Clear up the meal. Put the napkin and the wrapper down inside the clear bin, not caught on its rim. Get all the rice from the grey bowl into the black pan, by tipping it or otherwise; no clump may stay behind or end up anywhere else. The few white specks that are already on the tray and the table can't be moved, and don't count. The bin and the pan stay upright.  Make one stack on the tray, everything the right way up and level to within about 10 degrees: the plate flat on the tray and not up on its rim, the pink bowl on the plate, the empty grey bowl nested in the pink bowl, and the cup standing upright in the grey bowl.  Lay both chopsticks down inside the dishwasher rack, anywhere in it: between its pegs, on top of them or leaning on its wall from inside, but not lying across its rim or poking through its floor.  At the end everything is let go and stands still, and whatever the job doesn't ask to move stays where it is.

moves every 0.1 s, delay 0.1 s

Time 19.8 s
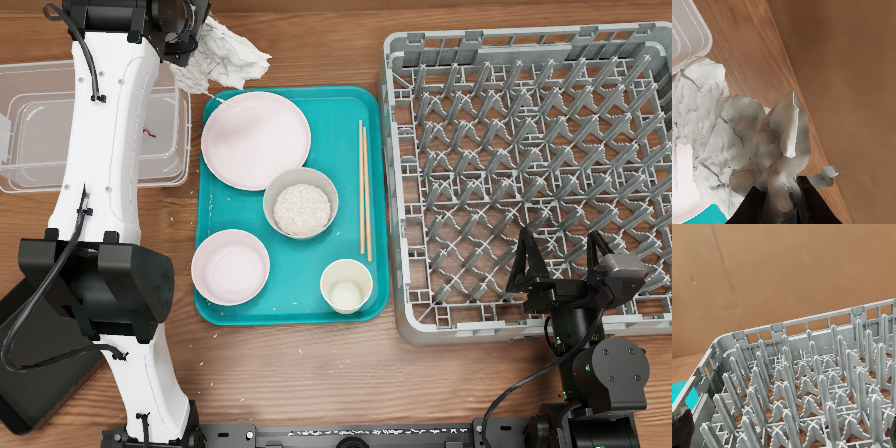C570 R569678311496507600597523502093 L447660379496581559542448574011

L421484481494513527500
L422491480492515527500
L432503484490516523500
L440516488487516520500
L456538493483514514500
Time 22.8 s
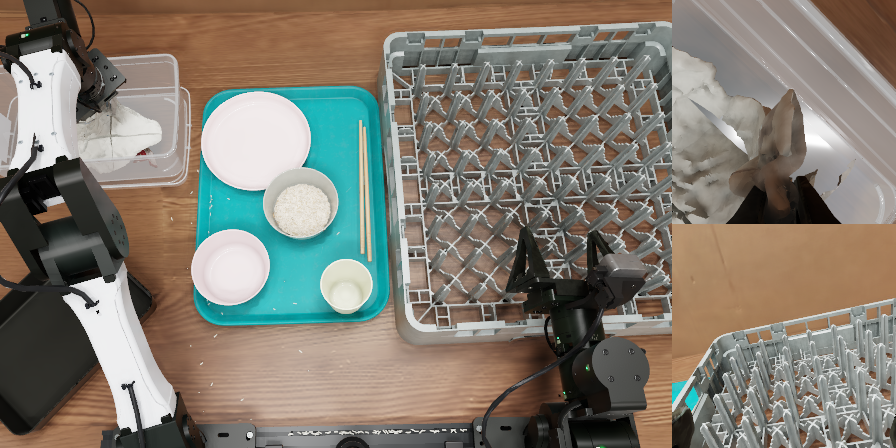C570 R569678311496507600597523502093 L399710379481594528572494569011

hold
hold
hold
hold
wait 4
R483506508488499498492 L500499501501500500529
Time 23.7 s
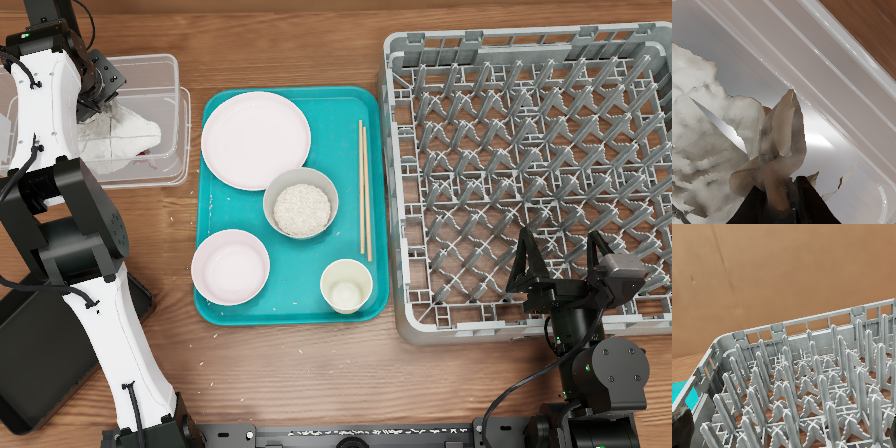C570 R569678311496507600597523502093 L399710379481594528572494570011

R466512516476498496492 L500499501501500500529
R450513524464499493484 L500487501502500500516
R450508529461505491488 L500472501504500501500
R446508534458507490482 L501451501508501502500
R441506537458507491487 L501429504513502504500
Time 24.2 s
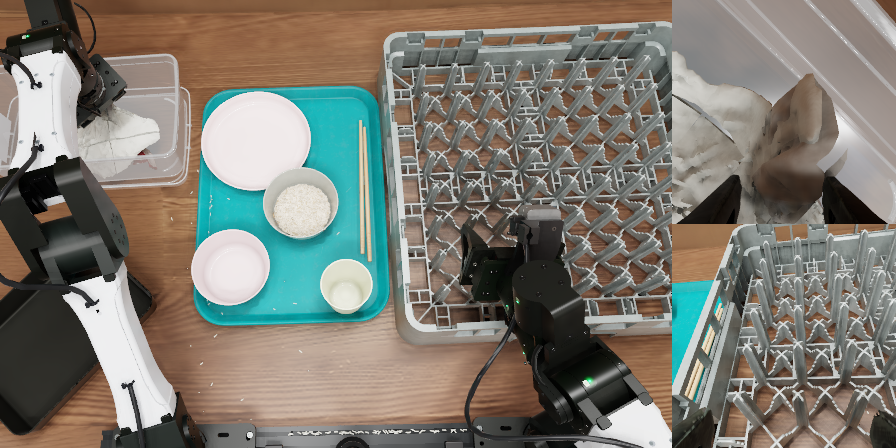C570 R546690317491564576600509504068 L399712377482595524571496570039

R434505539459505494482 L504408500516504504500
R427505539460503496488 L508393495518506505500
R425511535461501499485 L516405481515512504500
R426518531463500500490 L524427467511517502500
R439528523471500502491 L534460453505524499500
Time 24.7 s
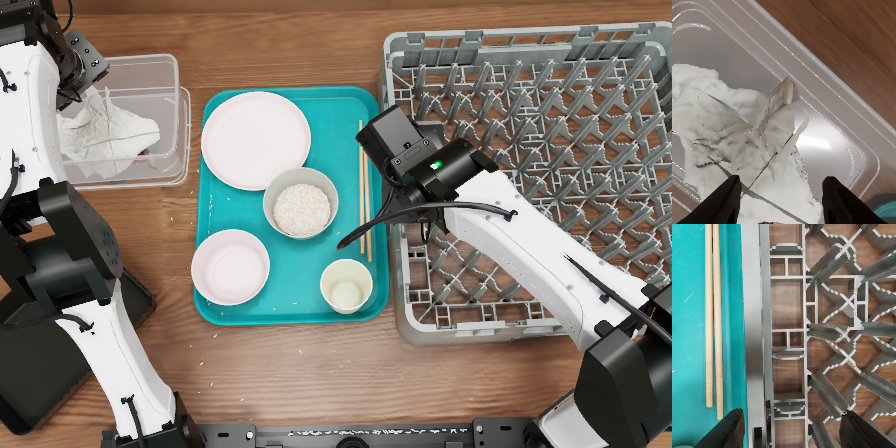C570 R521696330509598519600491501041 L402686371480591536576491564039

R450535518479500503495 L539480446502528498500
R470537507487500503500 L544492441501532498500
R480535504493500503500 L546494440502533498500
R489522500497500502500 L547495440503534497500
R492512499 L547496441504535497500
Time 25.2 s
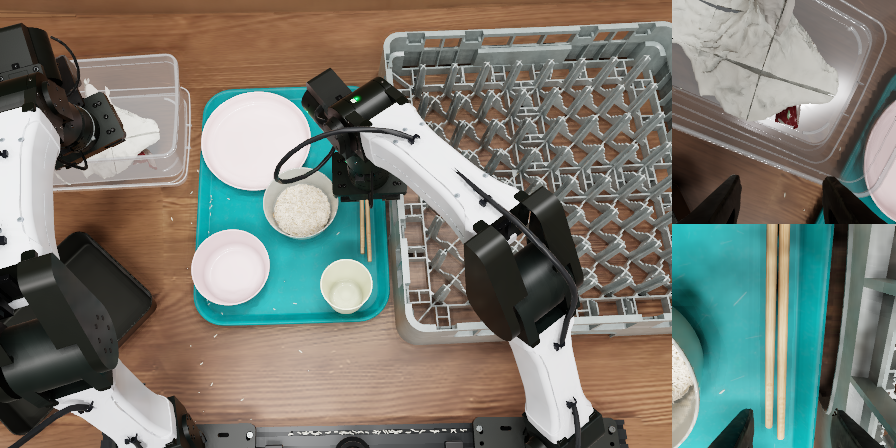C570 R510709335507600500600493503037 L414689347494594533591491540039

R495508498 L546499442505535497500
R496507497 L546502443506535497500
R497507497 L545505445506534497500
R497507498 L544508447506533497500
R498507497 L540513459507529497500
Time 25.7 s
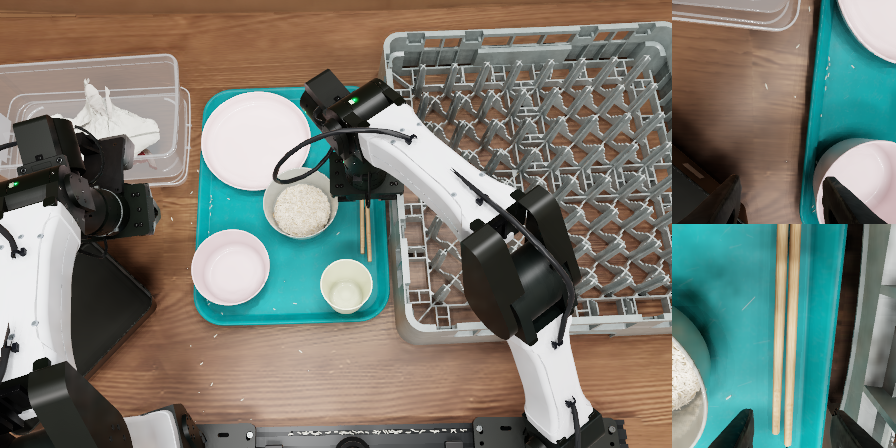C570 R509710336506600501600494503037 L430695321511595528599487503039

R499506498 L536518468507525497500
R500504499 L529520485507518497500
R500502499 L525520495506513497500
L518509501506509497500
L514501500504506497500
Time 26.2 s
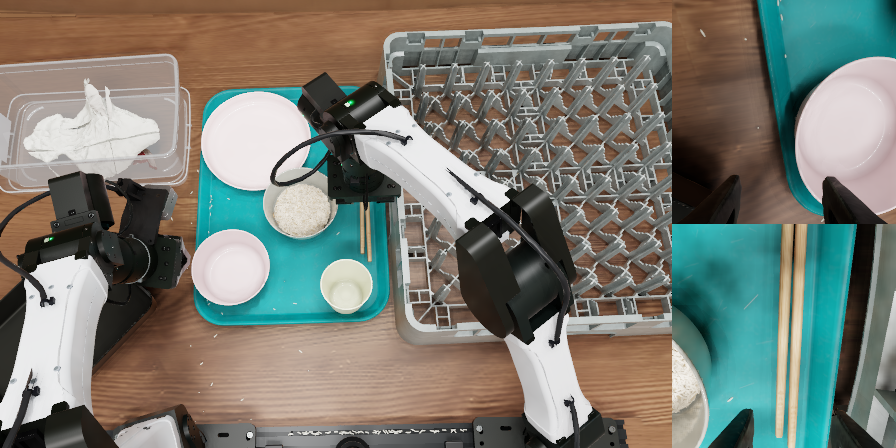C570 R508711335506600500600494503037 L438705310518595526597486482039

L512497501504505497500
L511497502504505497500
L511497502504505497500
L511497502504504498500
L509497501504503498500
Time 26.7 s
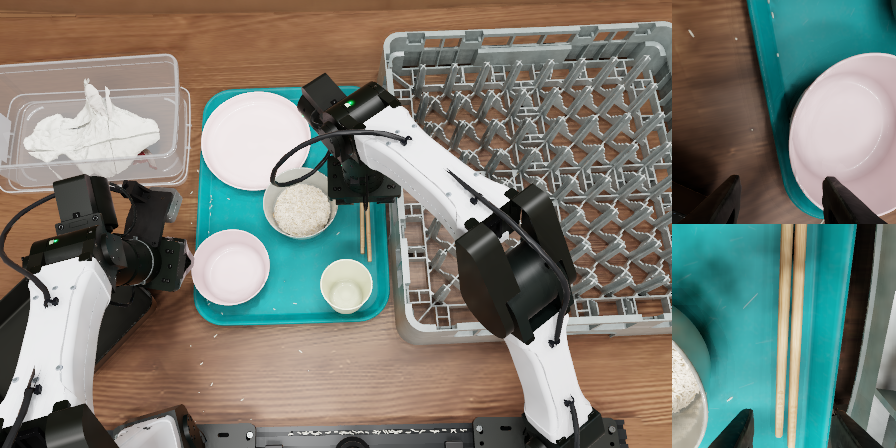C570 R508711335506600499600494503037 L440706310520594526597485479039

L506496501503502499500
L503495501503501499500
L501496502
L500497501
hold
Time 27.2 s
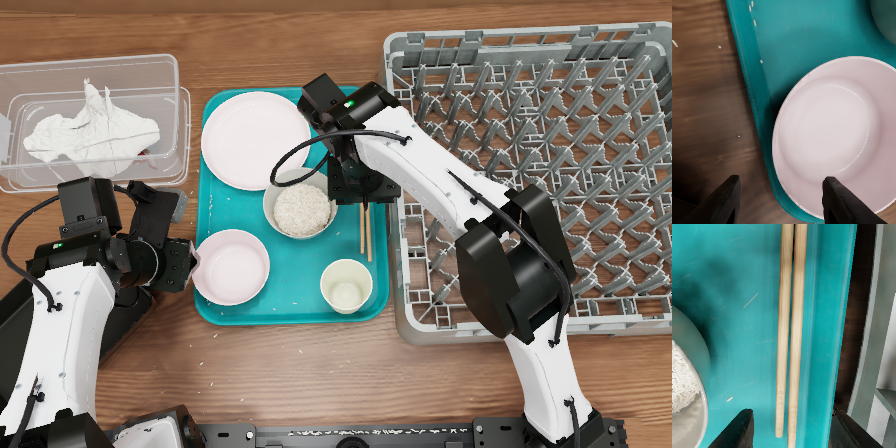C570 R508711335506600499600494503037 L441705311523593528596484477039

hold
hold
hold
R500513500 L501510503
R499525500 L502520506
R500535498 L504529505
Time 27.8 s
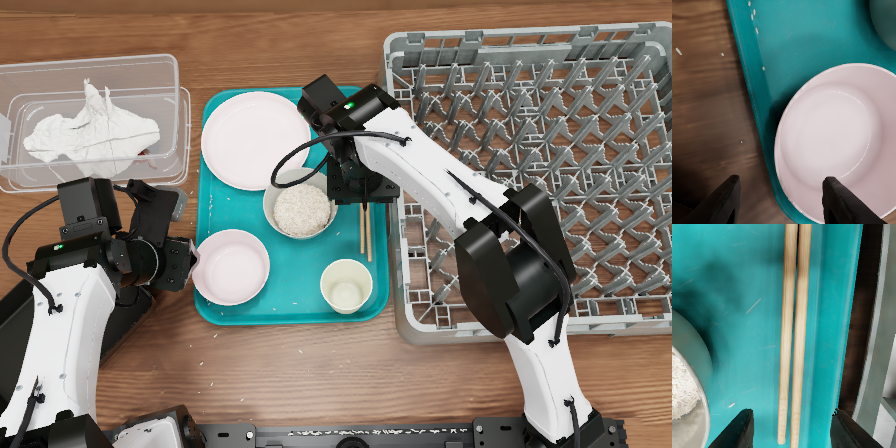C570 R508713335506600501600494503037 L441706312522592531596485476039

R500538496498501499500 L506535502495499499500
R501531497 L505532501495498499500
R501523498 L504528500495498499500
R501511499 L502519498495497499500
R500505499 L501513497495497500500
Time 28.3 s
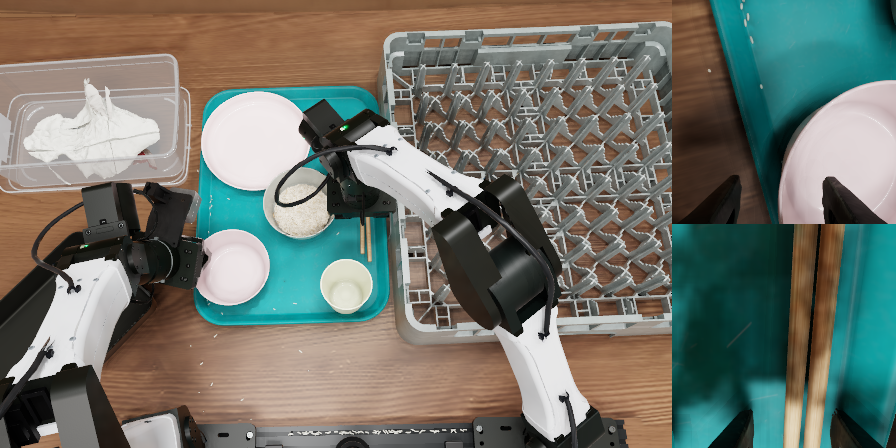C570 R508726335507600499600493502037 L443716315523592532595485474039

R500505499 L500508497496497500492
R501505499 L499507498496497500492
R500505499500501500492 L498508497496497500484
R500505499500501500492 L498507497496498500484
R502505500500501499484 L498505498497498501484
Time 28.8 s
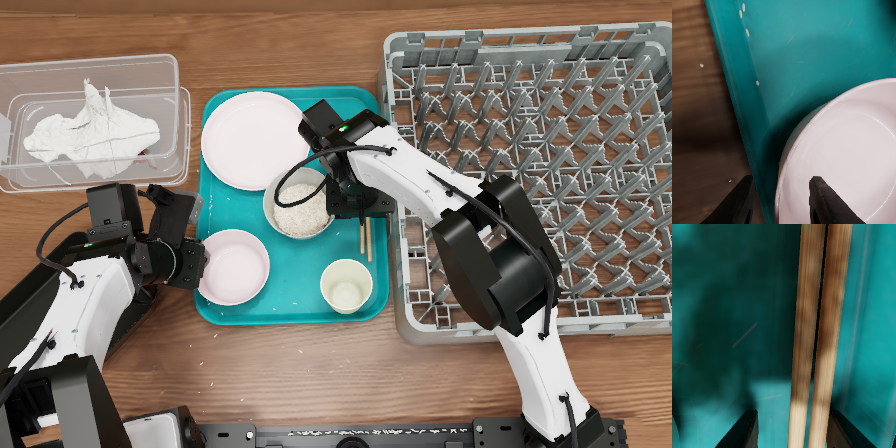C570 R507726335505600499600495502029 L444718314523593530596484476018

R504505500499501499484 L498503499499499501488
R506504500499501498486 L499502500499499501491
R507504499499500497489 L499501500500500501494
R506504499499500497491 L499501500500500501495
R505504500500500498491 L499501500500500501496
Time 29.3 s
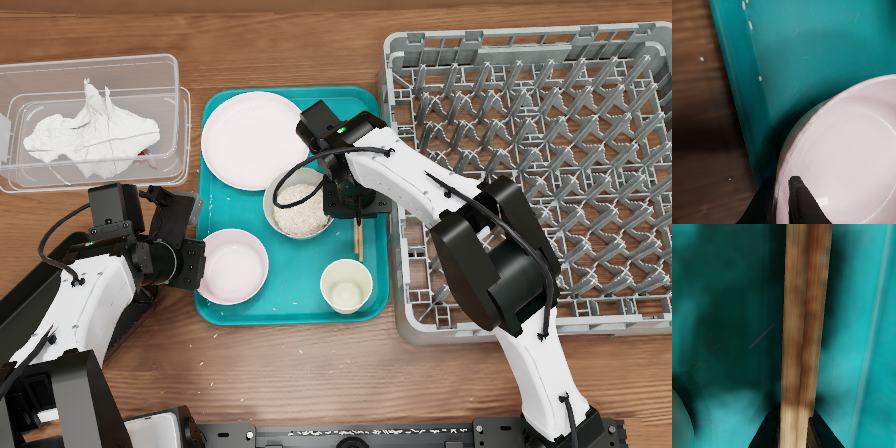C570 R506727335504600500600496502012 L443718314523593529596484477005

R506504500500500498495
R506504499499500498495
R506504499499500497495
R505504499
R505504500
R505504500
R504504500
R504504500
R504504500
R503493500500500498489 L500488499
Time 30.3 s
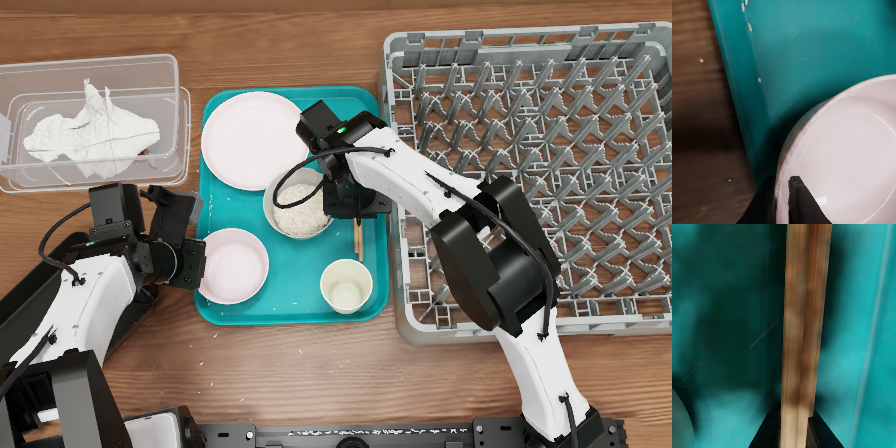C570 R506727335504600500600496502012 L443718314523593529596484477005

R502482500 L500475499
R500462500500499500490 L500458512
R492442504502499505490 L501443529505500500496
R490421509504499509490 L504441557509500500496
R491405514507498513490 L507450568508500499496
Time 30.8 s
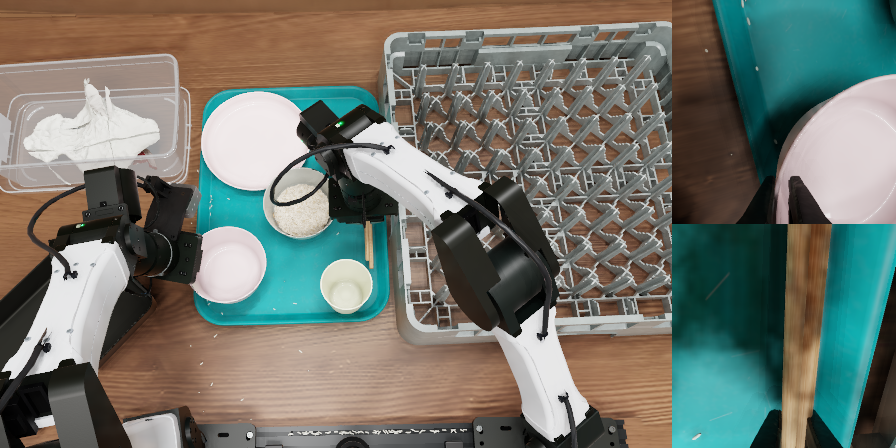C570 R511720330514599490599486504011 L443707318520595525596485477005

R500400516510498516490 L509471576504499498496
R509400514511497518490 L510485578502498497496
R527414508510497516490 L511493580503498497496
R539429505510497515490 L511496579503498497496
R549449499508497512490 L510498572503499497496
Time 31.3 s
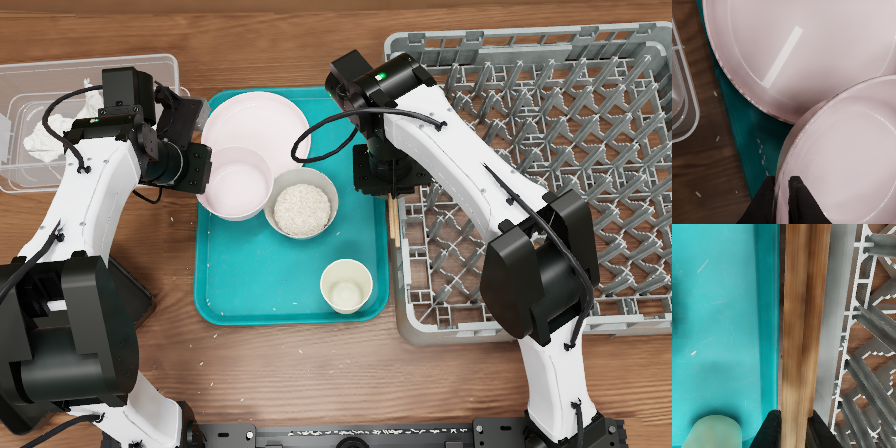C570 R520698333509599493600492503012 L446704347520594526596486476005

R552464496506496510490 L509500567503499497496
R538478496506495509490 L508505551503499497496
R525486499507494509490 L507509539503499497496
R510493500507494509490 L505513523503499497496
R501497502507495509490 L504514516503499497496
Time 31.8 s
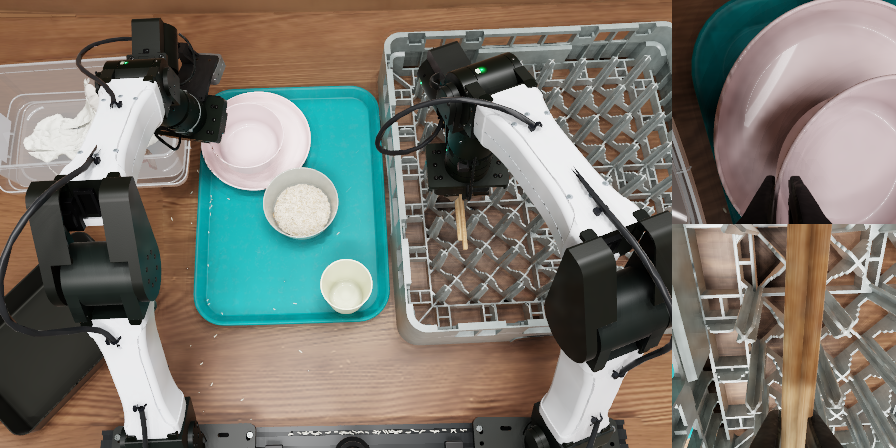C570 R543698330507599491600493503012 L448714369520594527596486477005

R494503504506496509490 L504510510503500497496
R491507504504497509490 L504512504501500497496
R490510505501498509490 L505513498498500497496
R490514505498499508490 L506513495497501496496
R489514506497499508490 L506513494496501496496
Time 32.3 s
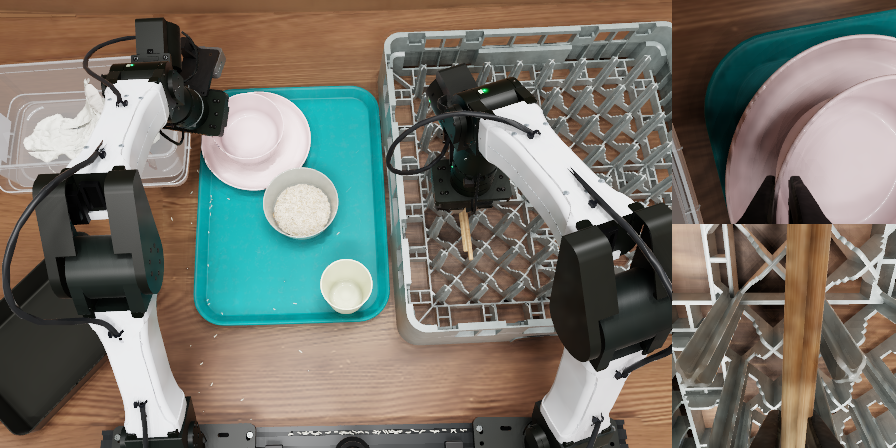C570 R545709329507599489600493505012 L448714373518593532597489477005

R488510506498499508490 L506513494496501496496
R488499505500499508490 L506513494496501496496
R487492505502500508490 L506513494496501496496
R487491505502500508490 L506513494496501496496
R487491504502500508490 L506513494496501496496
R487491504502500508490 L506513494496501496496
R488491504502500508490 L506513494496501496496
R488491504502500508490 L506513494496501496496
R488491504502500508490 L506513494496501496496
R488491504502500508490 L506513494496501496496
R488491504501500508490 L506513494496501496496
R488491504501500508490 L506513494496501496496
R487491505502500508490 L506513494496501496496
R487491505502500508490 L506513494496501496496
R485491505502500508514 L506505494496500496496
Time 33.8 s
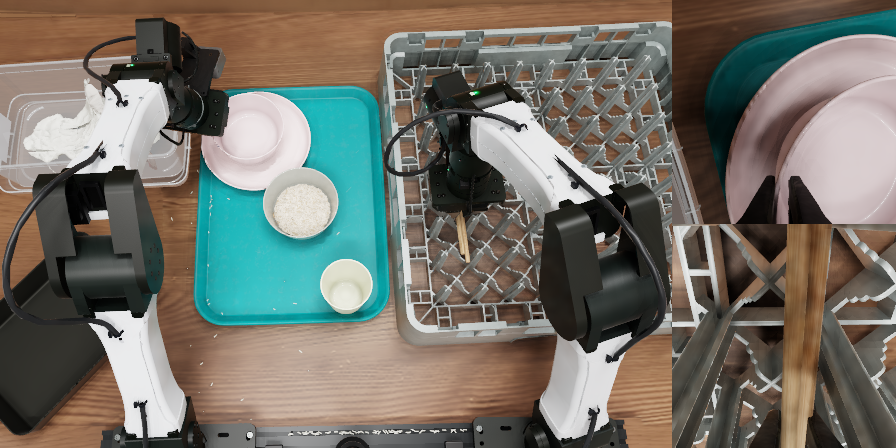C570 R545714330507599486600493505012 L448714373518593532597489477005

R482490505502500508508 L506498493496499496496
R483482505502500508505 L506492490496492496496
R487474505502500507500 L505485489498485495496
R487463505502500507500 L505485483498473495496
R487454506504500508500 L505485479498464496496
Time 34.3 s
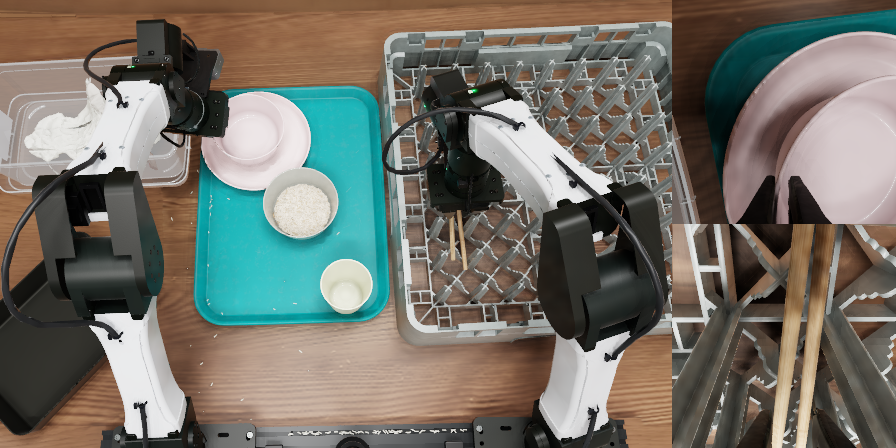C570 R544712329507598484600494505020 L448714371517593532598487485005

R487448508505500508500 L505486479499456496496
R487444510507500509500 L504487479501452497496
R486453512508500509500 L499482487504453499496
R486464513510500510500 L496485489504456501496
R487470511509500509500 L492489493504466502496
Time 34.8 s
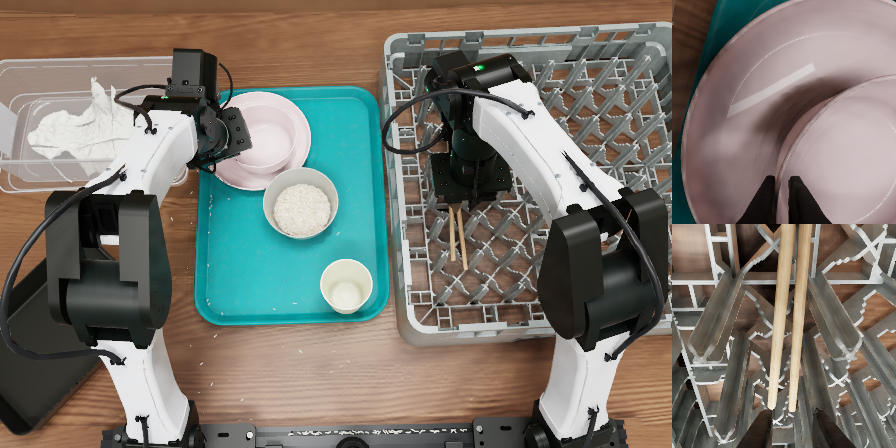C570 R544703329508598480600493506020 L454717361504594533592483536005

R487472510509500509500 L489492495503474503496
R487472510509500509500 L487492497503483503496
R487472510509500509500 L485491498502488504496
R489474508508500508500 L485491498501492504496
R492479505506500506500 L485491498501494505496
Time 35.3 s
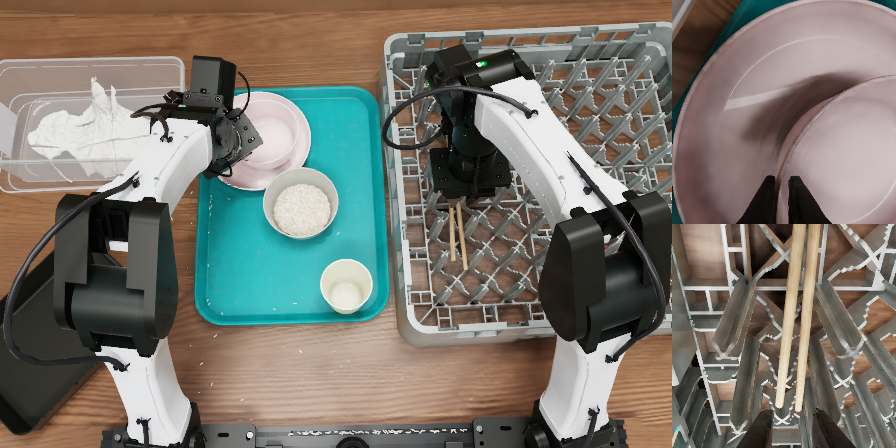C570 R542699330503599485600497505020 L455717360499594535583481552005

R495488502503499504500 L486491498501495505496
R498497500 L486491498501496505496
L489491498501497505496
L493491499501498503496
L496491501
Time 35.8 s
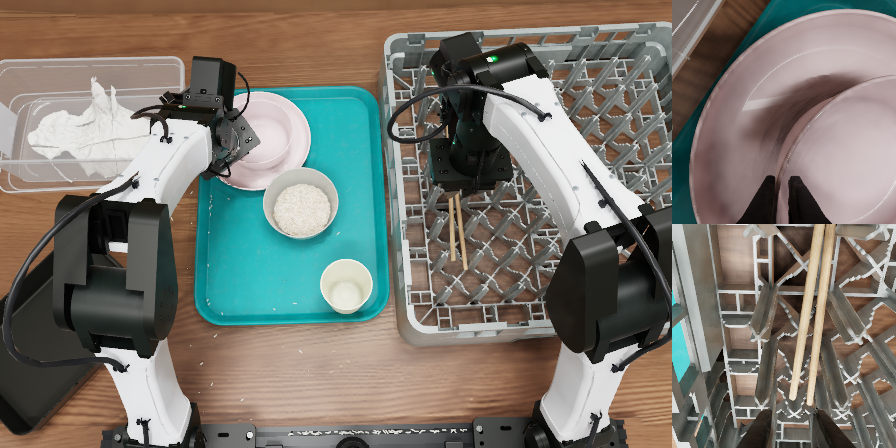C570 R541695331500599487600501506020 L453717359494594535582485555005

L498492502
L500493503
R501502500 L501494504
R501502500 L501495503
R501502500 L501495504
R501502500 L501495503
R501502500 L502495503
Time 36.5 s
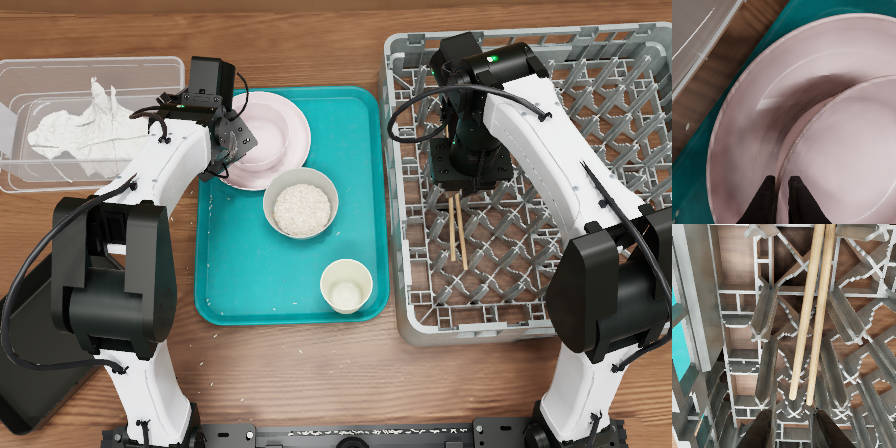C570 R541695331499599488600501506020 L452716359492594534581486556005

R501502500 L503495503
L503495503
L503496503
L503498503
L503498503
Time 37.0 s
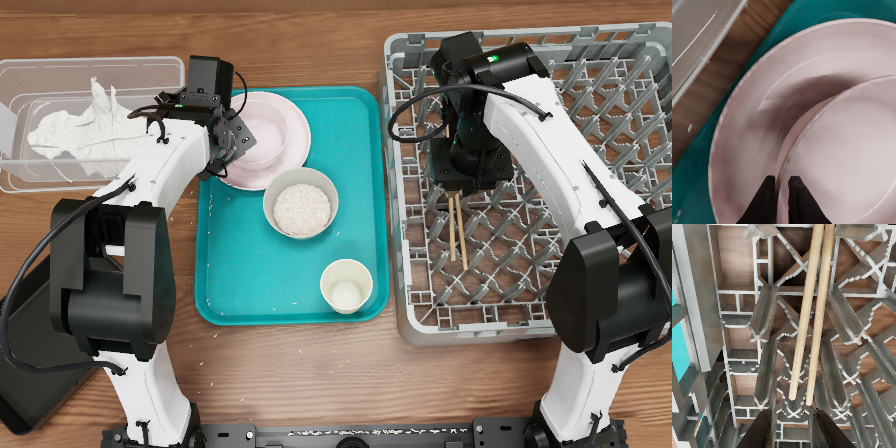C570 R541695331499599488600501506020 L451715359492594534582486556005

L503498502
L502498502
L502498502
L501498502
L501498502
L501498502
L500498502
L500498502
L500499502
hold
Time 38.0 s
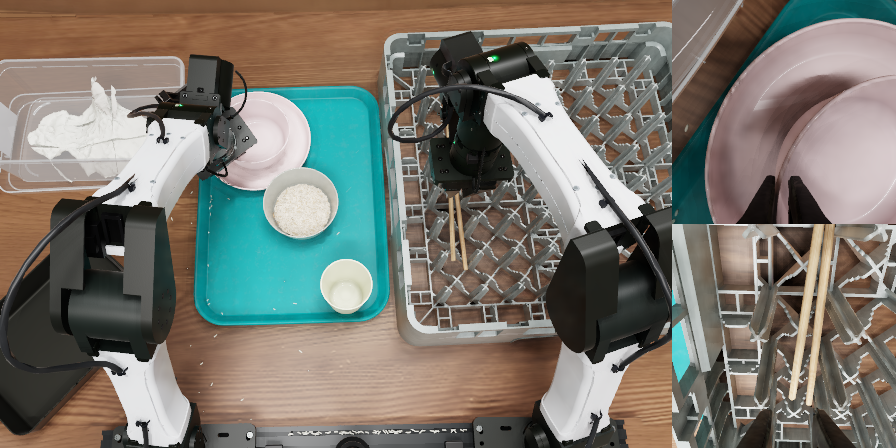C570 R541695331499599488600501506019 L452715359493594535582485556005

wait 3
L500502500
L500503500500498500496
L500505500
L500506500499497500496
L500507499
L500507498
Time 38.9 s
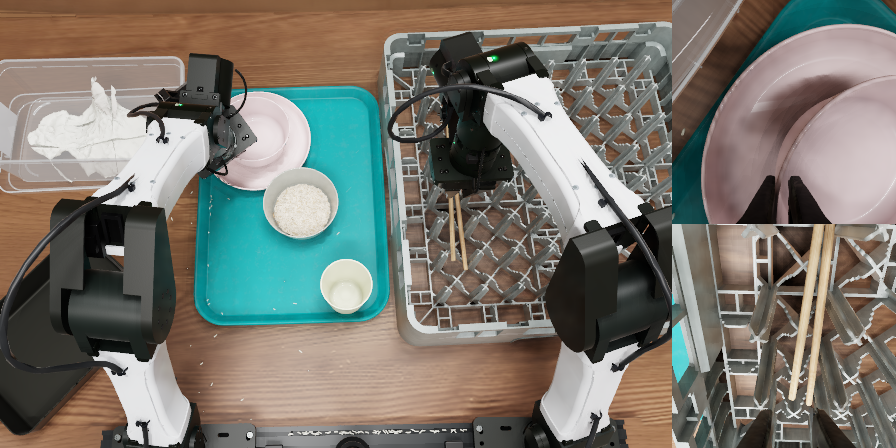C570 R541696331500599487600501506019 L452715360493593536582485556005

L500507498498498499530
L500507498498498499530
L500497497498498499519
L500487497
L501470495500500500500
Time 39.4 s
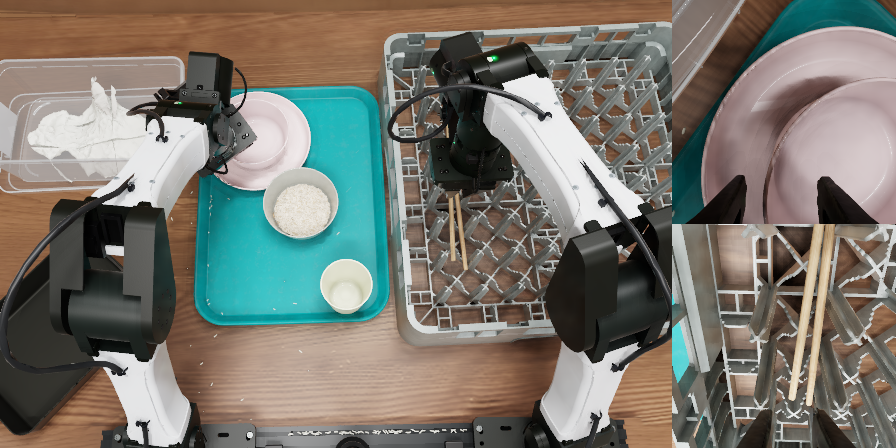C570 R541696331500599487600501506019 L452714360493594535581485557034

L502455496503502500500
L507448487508508501500
L512448481512514502500
L519469462515525505500
L527493448515533508500
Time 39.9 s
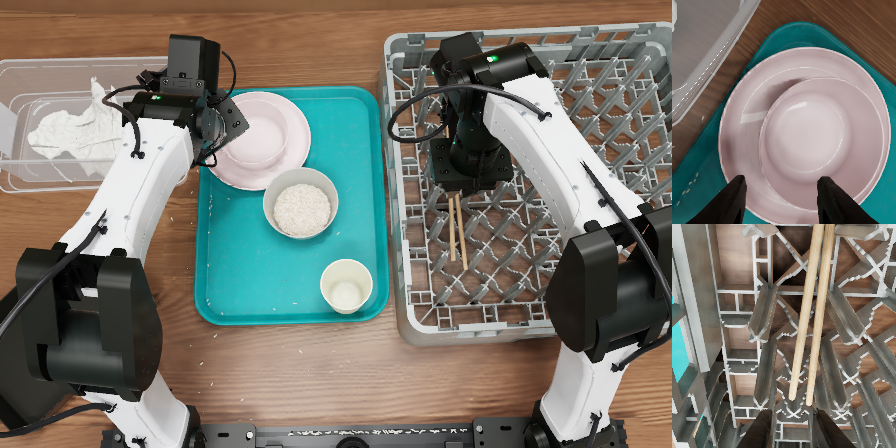C570 R541696331500599487600501506019 L453692356496586550585477547034

L531517437514539510500
L532528435514542512500
L529536446511537511500
L527540459509533511500
L521542477504523508500
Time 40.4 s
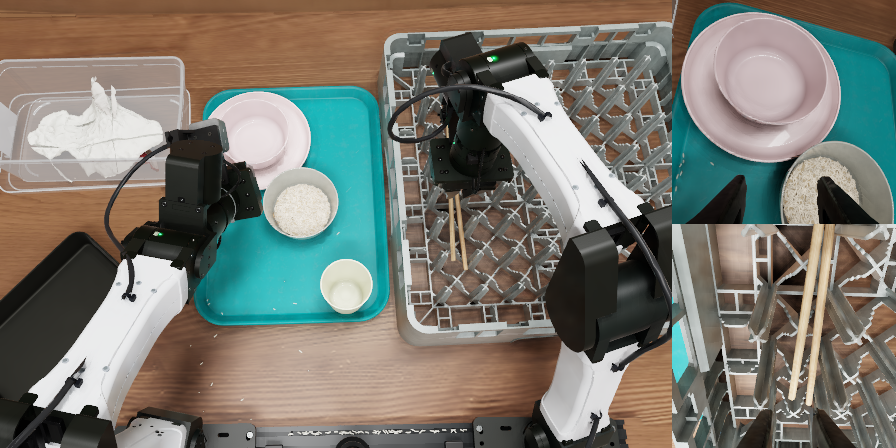C570 R541696331500599487600501506019 L463695338513571570598479504034

L516543486499516507500
L510534491496510505500
L506531489493507504500
L504524488494505503500
L504521489495504502500
